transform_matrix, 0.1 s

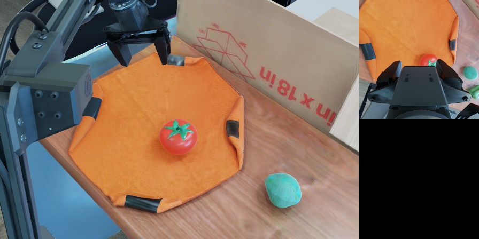R 311 219 144, 17 -18 -97, 57 -79 25, 56. Camera 18 -183 567, 44 49 -76, 74 -67 0
matrix: 0.806 0.569 0.166 0.311 0.592 -0.785 -0.183 0.219 0.026 0.245 -0.969 0.144; gripper: 0.056

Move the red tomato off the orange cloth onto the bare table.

matrix: 0.778 0.589 0.218 0.337 0.628 -0.736 -0.254 0.204 0.011 0.335 -0.942 0.123
